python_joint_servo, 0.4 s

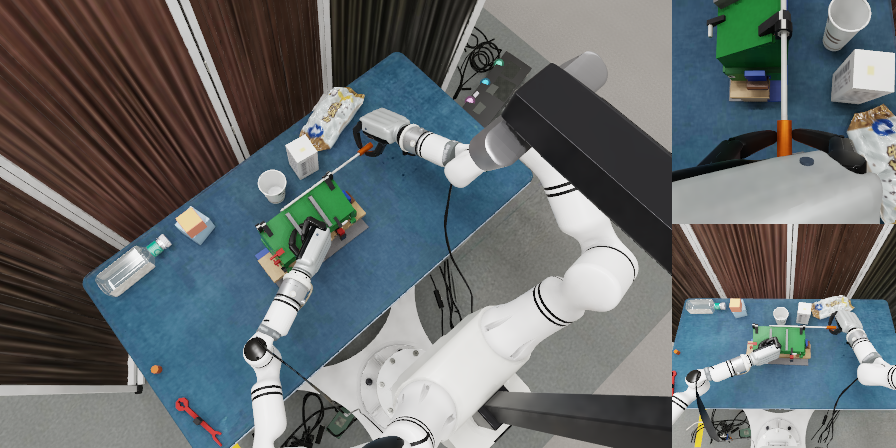R joints 88 -65 -21 -97 -12 45 10, 518 -195 186, 1 50 -87, 100 -2 0, 13, tips -9 82 127, -8 119 133, -15 88 81, -33 87 76, -52 92 73. L joints -25 -110 -66 -73 35 -37 -169, 473 53 161, 91 -3 -41, -3 -100 0, 8, tips -7 83 134, -5 116 141, 6 89 89, 23 90 84, 42 97 82. Camera 139 207 1201, 26 -21 -94, -64 -77 0
right.servo_j([1.536, -1.139, -0.371, -1.690, -0.214, 0.784, 0.170])
right.gripper.move(0.013)
right.move_thumb(-0.009, 0.082, 0.127)
right.move_index(-0.008, 0.119, 0.133)
right.move_middle(-0.015, 0.088, 0.081)
right.move_ring(-0.033, 0.087, 0.076)
right.move_little(-0.052, 0.092, 0.073)
left.servo_j([-0.441, -1.917, -1.153, -1.268, 0.616, -0.640, -2.946])
left.gripper.move(0.008)
left.move_thumb(-0.007, 0.083, 0.134)
left.move_index(-0.005, 0.116, 0.141)
left.move_middle(0.006, 0.089, 0.089)
left.move_ring(0.023, 0.090, 0.084)
left.move_little(0.042, 0.097, 0.082)

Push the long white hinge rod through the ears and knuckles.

right.servo_j([1.598, -1.173, -0.369, -1.699, -0.127, 0.800, 0.140])
right.gripper.move(0.000)
right.move_thumb(-0.009, 0.081, 0.127)
left.gripper.move(0.000)
left.move_thumb(-0.007, 0.082, 0.134)
